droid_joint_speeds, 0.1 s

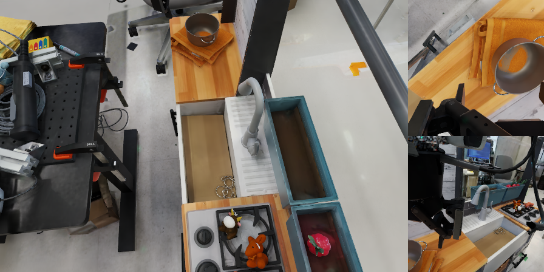R joints 52 40 -20 -114 20 160 55, 552 322 185, 17 3 -99, 58 81 12, 88. Camera 589 -370 701, 2 45 -89, 100 -6 -1

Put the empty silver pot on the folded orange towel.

[0.01, 0.00, 0.00, 0.00, 0.00, 0.01, 0.00, 0.00]
